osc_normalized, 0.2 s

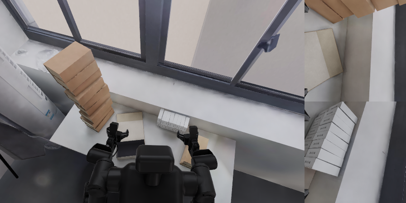R 365 -226 229, 82 11 -56, 14 -99 1, 99. L 359 235 221, 81 -9 -58, -13 -99 -4, 107. Camera -84 15 1325, 52 0 -85, 5 -100 3

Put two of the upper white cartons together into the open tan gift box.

[0.025, 0.060, -0.025, -0.006, 0.029, -0.053, -0.35, 0.000, 0.000, 0.000, 0.000, 0.000, 0.000, -1.00]
